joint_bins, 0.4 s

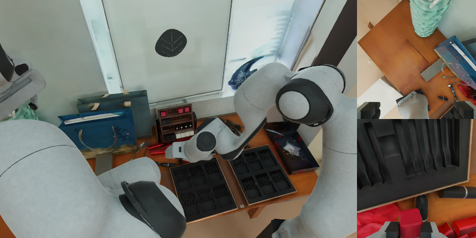R joints 28 32 22 -129 -101 167 1, 294 130 47, 31 25 -92, -15 96 22, 19. L joints 35 -55 18 -136 15 82 26, 102 562 507, 0 0 -100, 91 -41 0, 78. Camera -259 118 965, 65 5 -76, 8 -100 0

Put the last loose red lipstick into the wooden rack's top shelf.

87 115 169 117 251 125 2 46 128 128 128 128 128 128 128 255
